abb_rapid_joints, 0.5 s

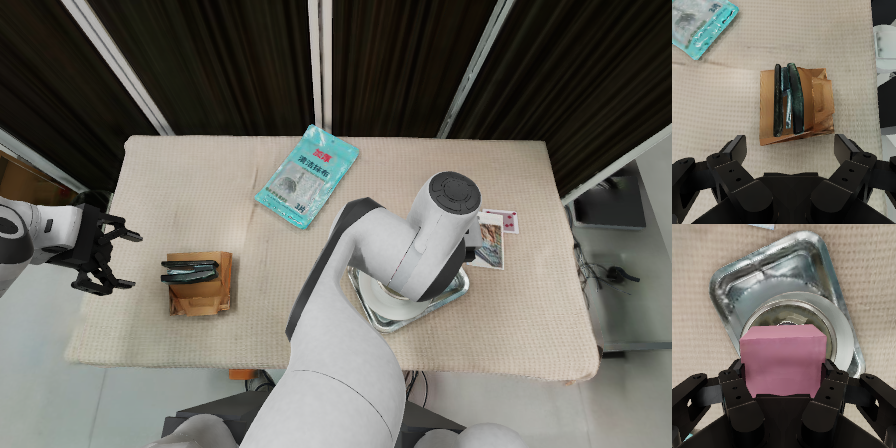R joints -68 -46 86 -149 59 126 11, 404 -166 129, 1 -3 -100, -99 -10 0, 61. L joints 20 -12 13 -149 -23 123 87, 350 393 184, 4 -42 -91, -99 -10 1, 85. Camera 182 -13 877, 37 2 -93, 6 -100 1
T_ROB_R: MoveAbsJ [-68.4,-45.8,86.0,-148.8,58.9,125.8,10.7], vmax, fine, tool0;
T_ROB_R: g_MoveTo 61.4;
T_ROB_L: MoveAbsJ [19.7,-11.8,13.4,-149.0,-23.1,123.4,87.0], vmax, fine, tool0;
T_ROB_L: g_MoveTo 85.0;

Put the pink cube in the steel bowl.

T_ROB_R: MoveAbsJ [-66.8,-43.5,84.4,-150.2,58.6,126.4,10.5], vmax, fine, tool0;
T_ROB_R: g_MoveTo 21.8;
T_ROB_L: g_MoveTo 84.7;
